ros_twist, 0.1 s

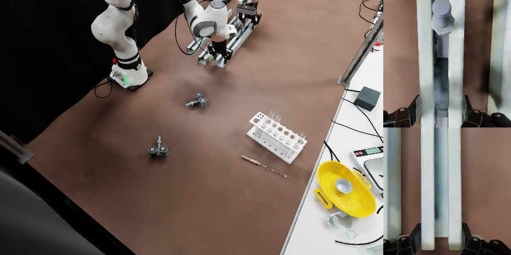R 355 -183 29, 0 17 -99, 100 1 0, 57. L 349 201 28, 0 0 -100, -100 -1 0, 57. Camera 843 -1145 870, -36 46 -81, 84 54 -7

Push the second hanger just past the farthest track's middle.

right_twist: {linear: {x: -0.003, y: -0.002, z: 0.000}, angular: {x: 0.00, y: 0.00, z: 0.00}}
right_gripper: {position: 0.072}
left_twist: {linear: {x: -0.008, y: -0.005, z: 0.000}, angular: {x: 0.00, y: 0.00, z: 0.00}}
left_gripper: {position: 0.030}
